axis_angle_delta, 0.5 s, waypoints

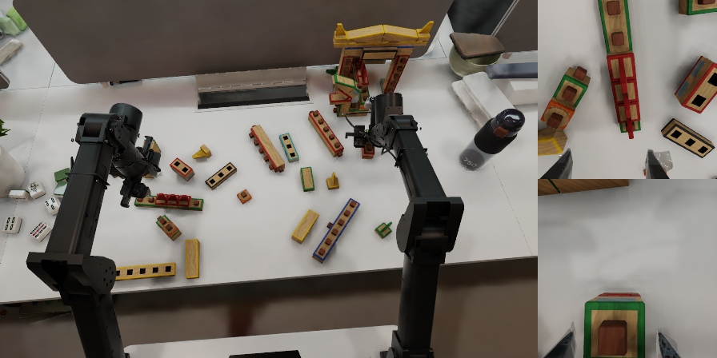R 580 -347 57, 47 -7 -88, -14 -99 0, 50. L 430 244 158, 5 -5 -100, 96 -27 6, 43. Camera 39 -28 903, 46 -1 -89, -7 -100 -2

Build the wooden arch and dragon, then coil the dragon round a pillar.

right position: -10.4 17.1 2.7; rotation: 0.01 -0.12 0.99 10.8; gripper: 4.9
left position: 0.0 0.0 0.0; gripper: 4.4
